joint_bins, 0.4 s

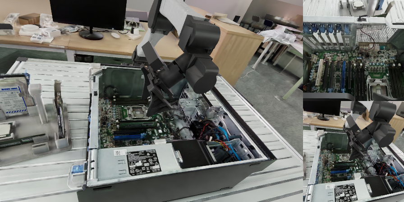R joints 34 127 122 -88 41 93, 392 167 141, 34 -57 -75, -85 -52 2, 72. Camera 764 221 464, -77 -10 -62, -29 93 22

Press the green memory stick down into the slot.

128 128 128 128 128 128 254
